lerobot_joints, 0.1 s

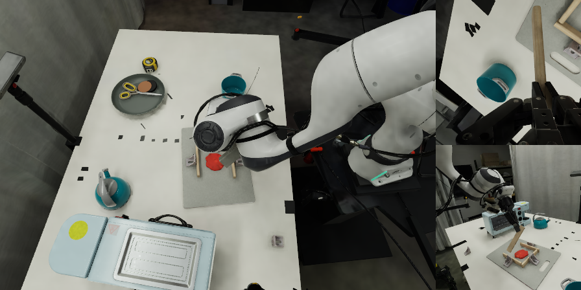R joints 41 23 -44 -121 -26 125 74, 518 -129 203, -18 -58 -79, 79 39 -47, 10. Camera 585 343 930, -4 -48 -88, -100 8 0
{"j1.pos": 41.4, "j2.pos": 23.0, "j3.pos": -43.5, "j4.pos": -121.5, "j5.pos": -25.6, "j6.pos": 124.8, "j7.pos": 74.5, "grip.pos": 11}

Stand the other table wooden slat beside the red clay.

{"j1.pos": 35.2, "j2.pos": 27.3, "j3.pos": -37.1, "j4.pos": -112.9, "j5.pos": -17.0, "j6.pos": 119.0, "j7.pos": 58.2, "grip.pos": 0}
